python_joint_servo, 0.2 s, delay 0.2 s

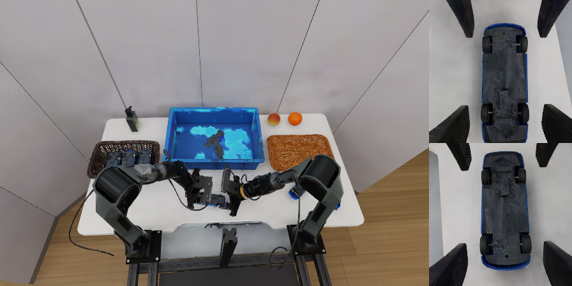R joints 48 100 -28 -56 -20 29, 157 -17 59, 10 61 -79, 99 -17 -1, 65. L joints -38 97 -39 -42 33 95, 172 69 78, -7 -40 -91, -99 16 0, 61. Camera -192 35 1018, 55 -2 -84, -4 -100 0
right.servo_j([0.842, 1.750, -0.487, -0.985, -0.342, 0.515])
right.gripper.move(0.065)
left.servo_j([-0.659, 1.685, -0.675, -0.729, 0.576, 1.663])
left.gripper.move(0.061)

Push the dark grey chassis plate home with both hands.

right.servo_j([0.840, 1.745, -0.487, -0.963, -0.360, 0.494])
right.gripper.move(0.066)
left.servo_j([-0.657, 1.671, -0.675, -0.712, 0.587, 1.654])
left.gripper.move(0.062)
